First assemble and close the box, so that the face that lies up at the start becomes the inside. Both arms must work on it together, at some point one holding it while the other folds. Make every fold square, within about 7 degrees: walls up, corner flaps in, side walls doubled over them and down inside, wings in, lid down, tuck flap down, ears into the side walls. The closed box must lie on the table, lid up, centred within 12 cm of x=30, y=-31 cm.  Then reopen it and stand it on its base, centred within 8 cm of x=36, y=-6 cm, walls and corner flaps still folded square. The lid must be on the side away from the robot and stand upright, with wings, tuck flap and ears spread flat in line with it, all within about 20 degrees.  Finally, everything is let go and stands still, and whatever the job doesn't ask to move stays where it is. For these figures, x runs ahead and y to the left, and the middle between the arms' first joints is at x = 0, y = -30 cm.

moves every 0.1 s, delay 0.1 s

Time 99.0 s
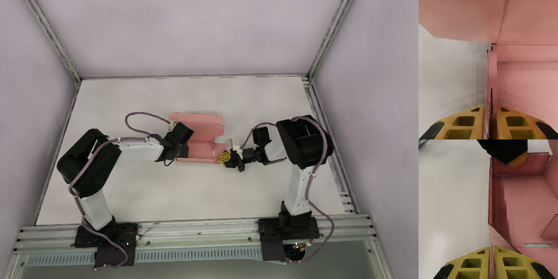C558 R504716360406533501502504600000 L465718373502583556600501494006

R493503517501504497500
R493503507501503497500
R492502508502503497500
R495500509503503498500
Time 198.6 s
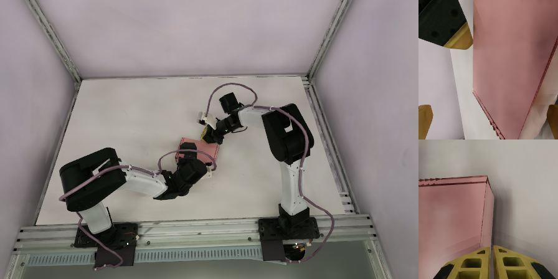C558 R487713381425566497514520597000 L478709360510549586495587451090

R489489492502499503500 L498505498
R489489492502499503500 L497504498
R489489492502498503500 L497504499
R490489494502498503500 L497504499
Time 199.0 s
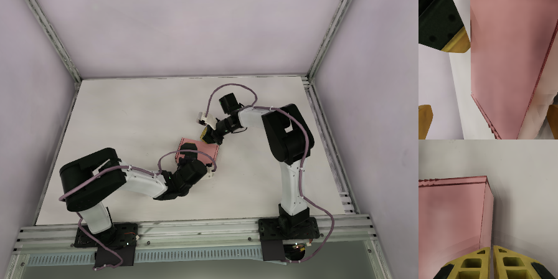C558 R487713380425566497514520597000 L478710359511550586494586450090

R492490496502499503500 L497503500
R494490497502499503500 L498502501
R495491498501499503500 L498501501
R496491499500498503500
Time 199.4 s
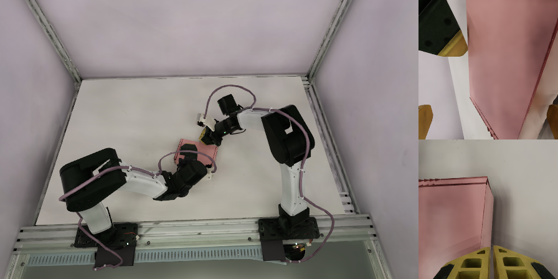C558 R486713379425566498514519597000 L478710358511551585493586449090

R496491499500498503500
R497491499500498503500
R498492501501499503500
R500494503
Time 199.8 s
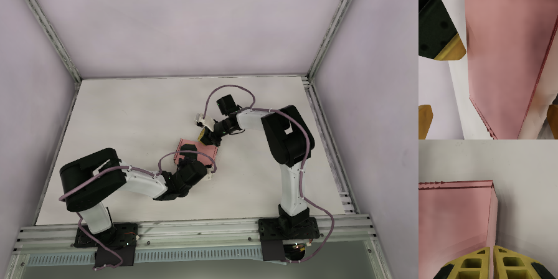C558 R485712378424565497512519597000 L478710358510551585493586449090

R501496505
R502497506
R503497507
R502497507
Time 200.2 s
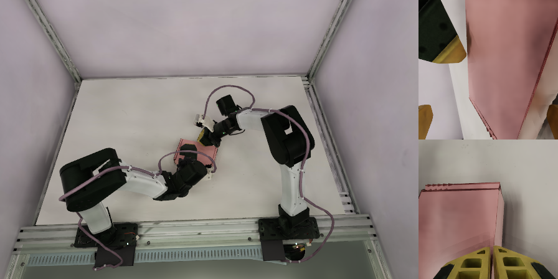C558 R484712377424564495511521597000 L478710358510551585493586449090

R502497507
R501498506
R501499505
R501499505
R501499505
R501499505
R501499505
R501499504
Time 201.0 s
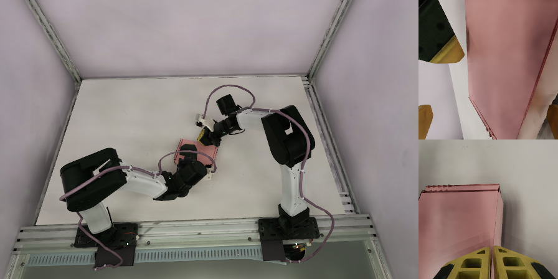C558 R484711377423564495511521597000 L478711358510551585493586449090

R500499503
hold
hold
hold
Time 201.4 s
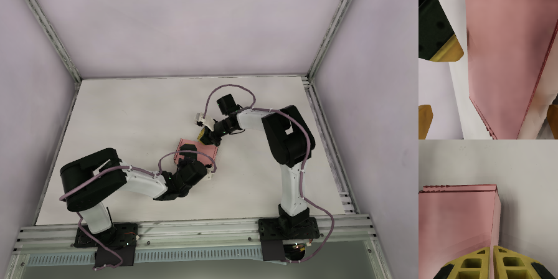C558 R484711378423564496512520597000 L477710358510551585493586449090

hold
hold
R499499497500502500500 L499500497500503500500
R499499495500505500500 L498500495500505500500
R499499492499506500500 L497501492500507501500
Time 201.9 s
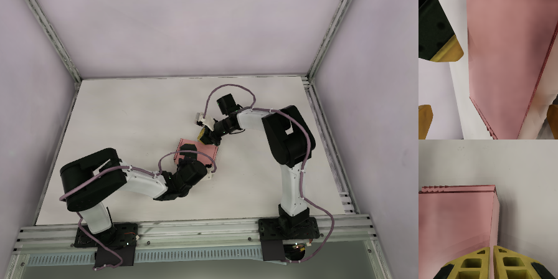C558 R484710378423564498513518597000 L478710358511551586494586450090

R500503489498507500500 L496501489499509501500
R499506488497508499500 L498498489499511500500
R498508486497508499500 L498498488499512500500
R498507490497505499500 L501497490499510500500
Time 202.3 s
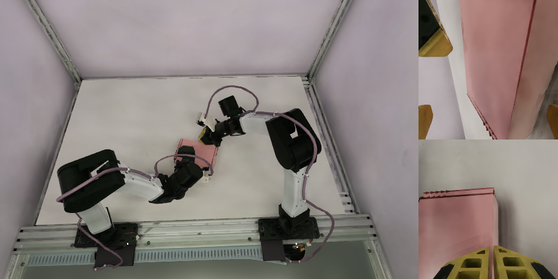C558 R485709377423564504520517596000 L476711357514550586490587451090

R498506493498503500500 L503498492499508499500
R498506496 L504498494498506499500
R499507494 L502498495498505499500
R500508493 L502498495498505499500
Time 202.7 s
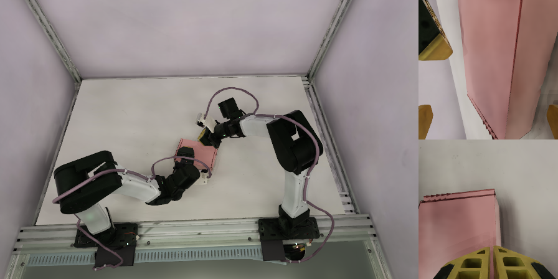C558 R485708377423563507523517596000 L476711356516550585489587451090

R500508492 L502498495498505499500
R499507493 L501498495499504500500
R499504496 L501500497
R499502498
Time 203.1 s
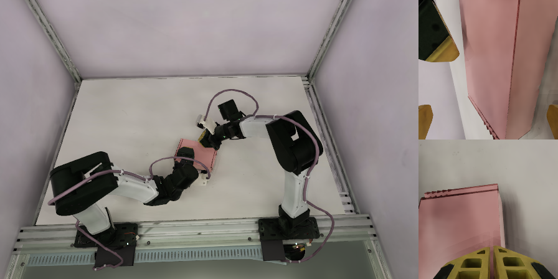C558 R485710375423564506524519595000 L476710355520551584488586451090

hold
R500502499
hold
hold
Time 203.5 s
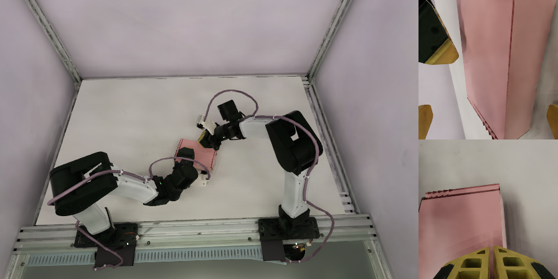C558 R485710375423564506524519595000 L476711355520551584487586451090

R500504499
R500506499
R499508499
R499510499
R499509499
R500509499
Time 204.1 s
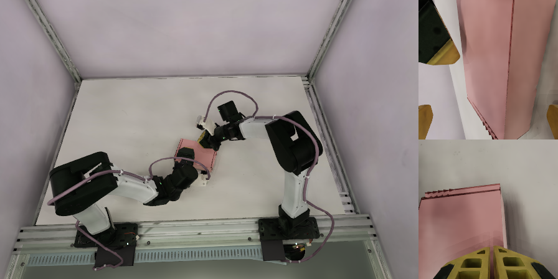C558 R485710375423564507523518596000 L476711355520551584487586451090

R500509500
R500509500
R501509499
R501509499
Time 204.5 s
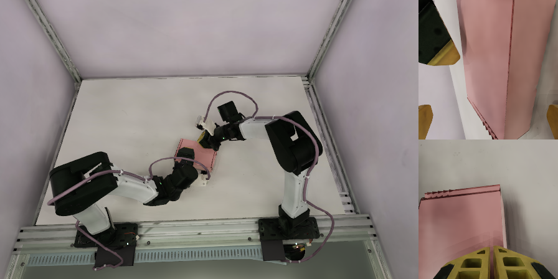C558 R484710375423563507523518596000 L476711355520551584487586451090

R501509499
R501507499
R501505499
R501505499
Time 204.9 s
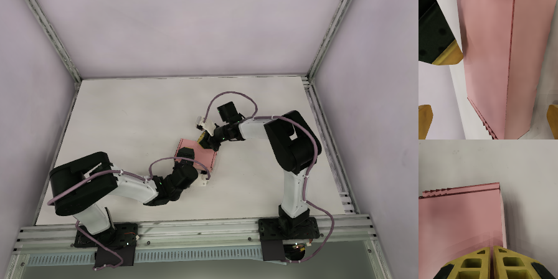C558 R484711375423563507523518596000 L476711355521551584487586451090

R501504499
R501504498
R501505498
R501504498
R502504500
R502504502
R503504503
R503504505
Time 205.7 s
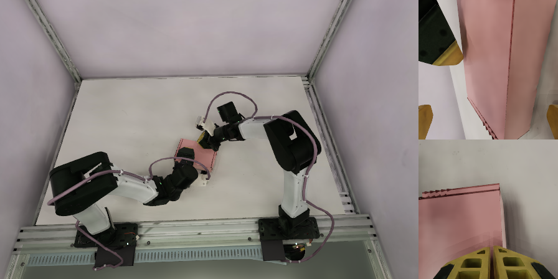C558 R484711375422563507523518596000 L476711355521551584487586451090

R503504504
R503504503498501497500
R504504502498501497500
R505504502498501497500
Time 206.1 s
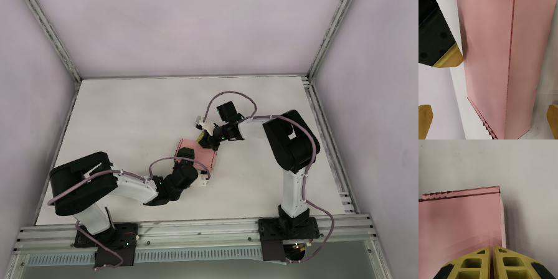C558 R483711375422562506522519596000 L476711355520551584487586451090

R504504502499501497500
R505504502499501497500
R505504502498501497500
R505504502498501497500
R505504502498501497500
R505504502499501497500
R506504503499501497500
R507504504498501497500
R508504506498501497500
R509504507499501497500
R508504505499501497500
R508504503499501497500
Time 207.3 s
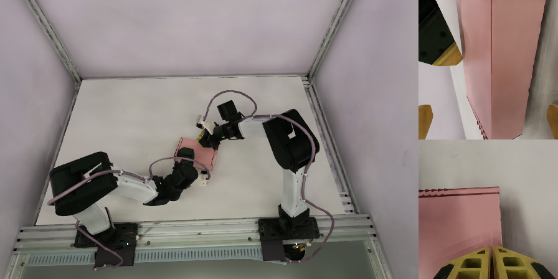C558 R484711377422562506522519596000 L476711355520551584487586451090

R507504502498501497500
R507505501498500497500
R507505501498500497500
R507504501498500497500
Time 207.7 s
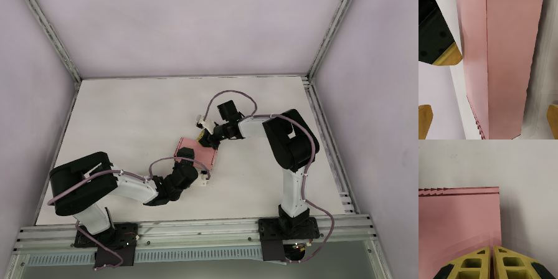C558 R484711377422562506522518596000 L476711355520551584487586451090

R506504500499500497500
R506503499498501497500
R505503498498501498500
R505503498498501498500
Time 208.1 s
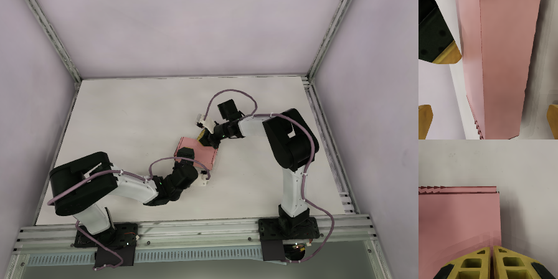C558 R484711378422562506522518596000 L476711355520551584487586451090

R504503498
R503503498
R503503498
R503503498
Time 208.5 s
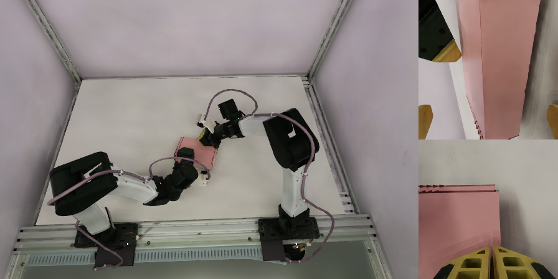C558 R484712378422563506522518596000 L476711355520551584487586451090

R503503498
R502503498 L502501506
R502503498 L504502511
R502503498 L505502510
R502503498 L507499512
R502503498 L508499512
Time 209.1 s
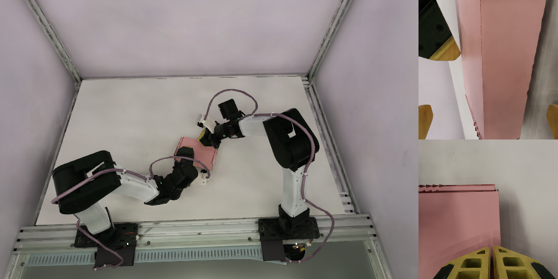C558 R485712378422563506522518596000 L476711356519550584488586451090

R502503498 L509499513
R502503498 L510499513499503500500
R502503498 L510500510499504500500
R502503498 L511500510498504500500
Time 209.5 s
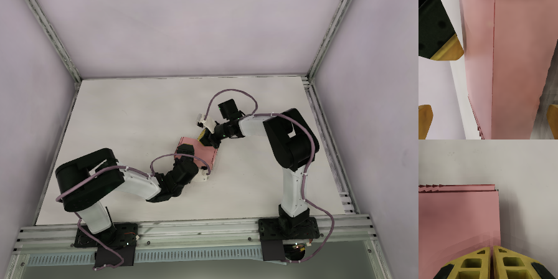C558 R485712378422563506522518596000 L476711359518550585489587452090

R502503498 L511500510498504501500
R502503498 L511500509498504501500
R502503498 L509500506498504501500
R502503498 L509500504499504501500
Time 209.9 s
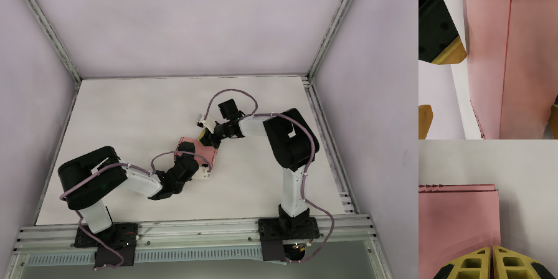C558 R485712378422563506522518596000 L476711361518550585489587451089

R502503498 L508500503499504501500
R502503498 L508500503499504501500
R502503498 L508500503498504501500
R502503498 L507500503499503500500
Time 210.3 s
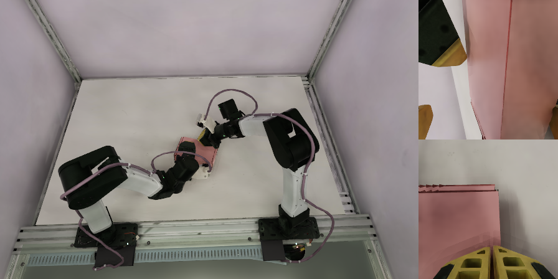C558 R485712378422563506522518596000 L477711362519550584488587451089

R502503498 L505500502
R502503497 L502500500
R502503497 L501500500
R502503497
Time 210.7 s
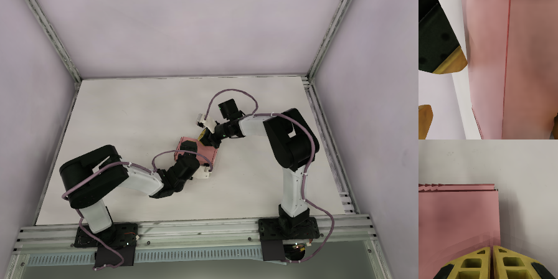C558 R485712378422563506522518596000 L478711362521551584487586451089

R501502497
R501497497
R501492497
R501487497
R501483497
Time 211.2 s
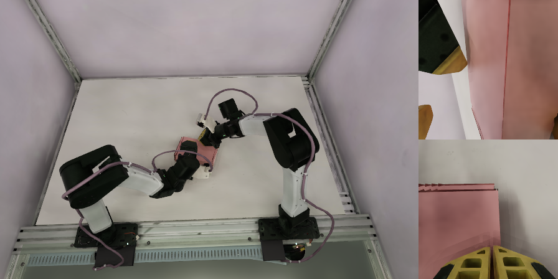C558 R485712378423563506523519596000 L479711362521551584487586451089

R500483488
R499482480
R497482474503500502500
R495482474503500503500
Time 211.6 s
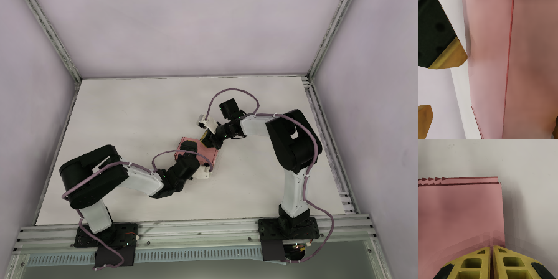C558 R488711375426567505525520595000 L479711362521551584487586451089

R491482477503500504500
R488486482503500505500
R487490486503499505500
R487492488503499506500
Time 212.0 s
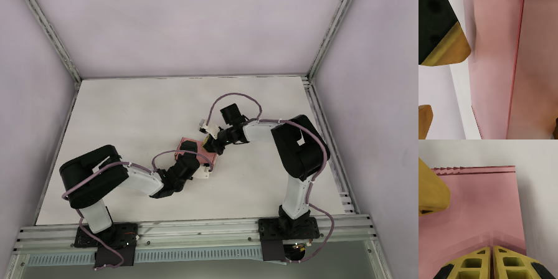C558 R489711370427568507527520594000 L479711362521551584487586451089

R487495488503498506500
R487497489502497505500
R487499489502497504500
R487502489501497504500
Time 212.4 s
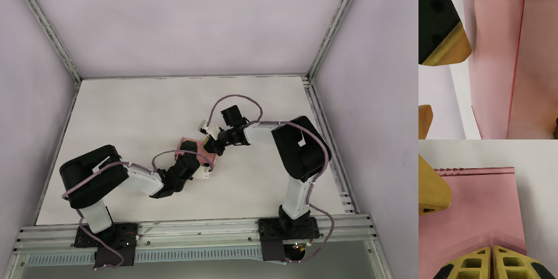C558 R489711370426567509528518594000 L479711362521551584487586451089

R487503488501497504500
R488503487500497503500
R488503487500497503500
R489503487499497503500
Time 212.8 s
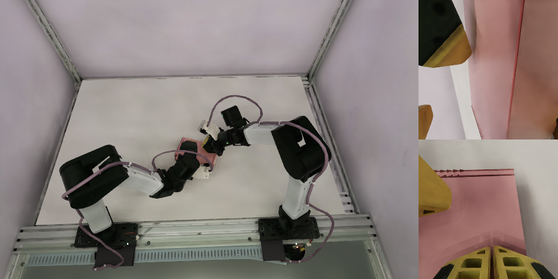C558 R489711370425566510528518594000 L479711362521551584487586451090

R489502487499497503500
R489503487499497503500
R489503487499497503500
R489502487499497502500
R489503487499496502500
R489502487499496502500
R488502488500496503500
R489503489500497503500 L499499497
R489504491500497503500 L498499494
R489504490500496503500 L497499490
R490505490499496502500 L495499488
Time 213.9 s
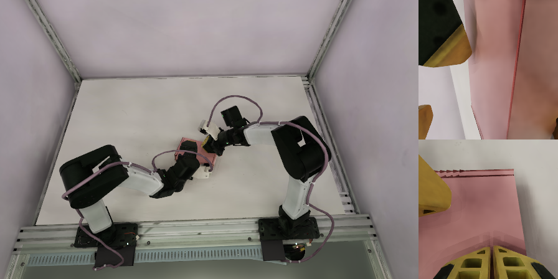C558 R488711370425566510528518594000 L478711362521551584488586451090

R489505490499496502500 L495499488
R489505490499497503500 L495498486
R489505491500497503500 L494498485
R489505491500497503500 L495498485
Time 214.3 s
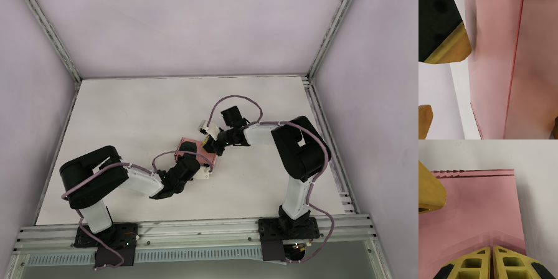C558 R488711370425566510528518594000 L478711361520550584489587451090

R490506490499497502500 L494498485
R490506490499497502500 L494497485
R490506490499497502500 L494497486
R490506490499497502500 L494497489
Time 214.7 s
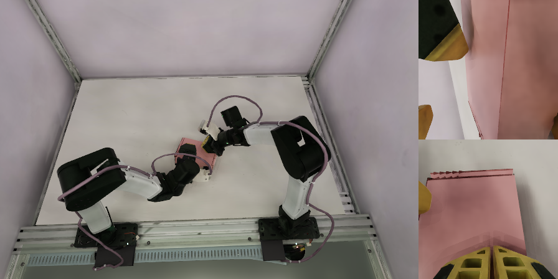C558 R488711370425566510528518594000 L478711359520551584488586451090

R490505490500497502500 L494497492
R490505490500497503500 L495497493
R490505490500497502500 L495497493
R490505490499497502500 L495497493
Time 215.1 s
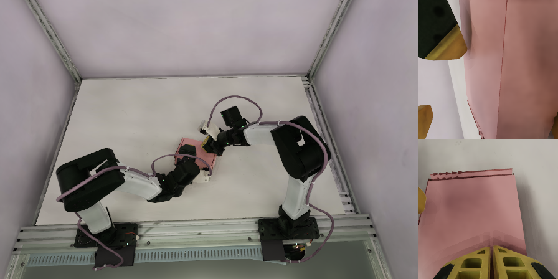C558 R488711370425566510528518594000 L478711358520551584488586451090

R490505490499497502500 L495497495
R490504490500497502500 L497497499
R491504491499497502500 L498497501
R493504491499497502500 L500496501
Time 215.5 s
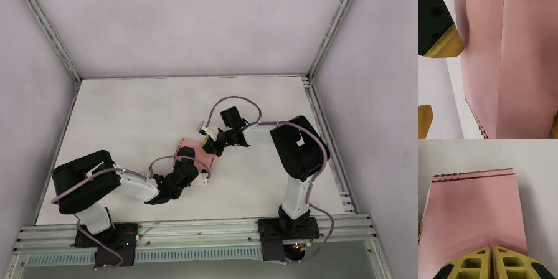C558 R488711370425566509527517595000 L477711356521552583487586450090

R493504491499497502500 L500496502
R493504491499497502500 L500497502
R493504491499498502500 L500497502
R493504491499498502500 L501497502
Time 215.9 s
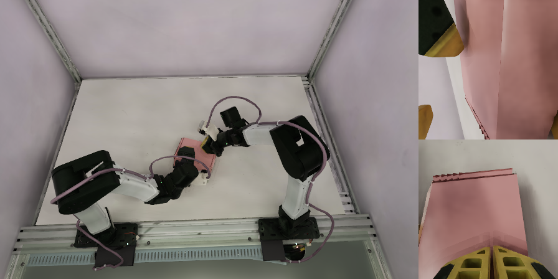C558 R488711370425565510527517595000 L476711356520552583486586450090

R493504491499497502500 L501497501
R493504491498497502500 L501497501
R493504490498497502500 L501497501
R493503491498498502500 L502497501
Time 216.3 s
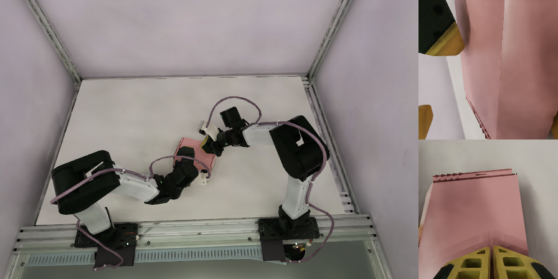C558 R487711370425565510527517595000 L476711356520551583487586450090

R493503491498497502500 L502498501
R493503490498497502500 L502498501
R493503490498497502500 L502498501
R493503491498497502500 L502498501
R493503490498497502500 L502498501
R493503490498497502500 L502498501
R493503491498497502500 L502498501
R493503490498497502500 L502498500
R493503490498497502500 L502499500
R493503491498498502500 L502499500
R493503490498498502500 L500496498500501499500
R493503490498497502500 L499494495500503499500
R494503490498497502500 L498494493499503499493
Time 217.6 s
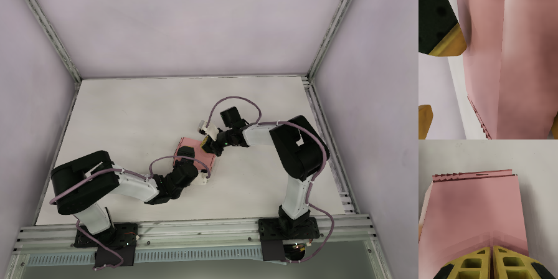C558 R487711370424565510527516595000 L476710356520551584487586451090

R494504489498497501500 L498498491499502500493
R494505488497497501500 L498503490498502502488
R495505488497497501500 L498505489497502503492
R495504489497498501500 L495506490497501503486
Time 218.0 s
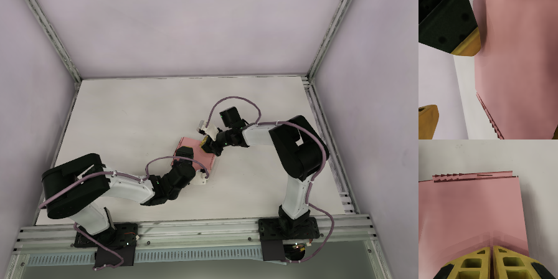C558 R487711370424564510526516595000 L477706355524548585489588453078

R497502493 L493510490496500505490
R497502493 L491513489496500506485
R497502493 L489515488495500507489
R497502493 L489516490495500508484
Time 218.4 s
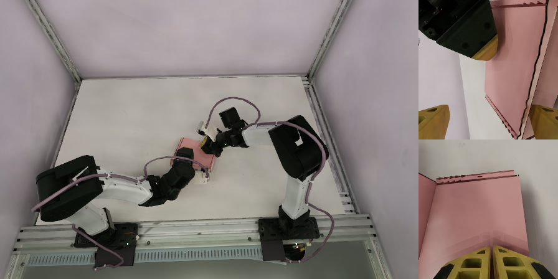C558 R486712370424564509526517595000 L478702354526545585492589455060

R497502493 L488518491494500509489
R497502493 L488520492494500510485
R497502493 L488520493494500510490
R497502493 L489520493494500510494
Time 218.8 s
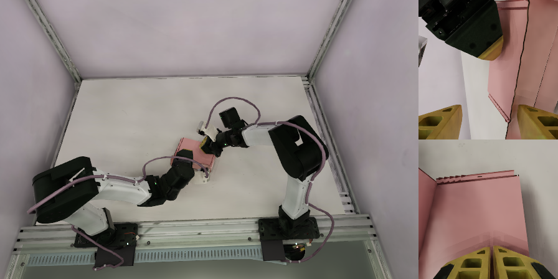C558 R486712370424564509526517595000 L478701354526544586493589456040

R497502493 L489520493494500509500
R497502493 L490520493494500509500
R497502493 L490519493494500509500
R497502493 L490519493494500509500
